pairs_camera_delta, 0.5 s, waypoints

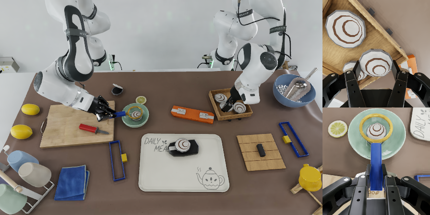R -225 30 961, 59 35 73, 23 79 -57, 20. L 325 -8 1032, -18 47 86, -58 66 -48, 64. Camera 891, 1 -58 -81

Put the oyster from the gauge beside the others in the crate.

R: position x=+0 y=+1 z=+0 rotation rx=-0.2 ry=-0.5 rz=+0.0 grip=-20 | L: position x=+6 y=+0 z=+7 rotation rx=+0.1 ry=+0.0 rz=-0.4 grip=-41
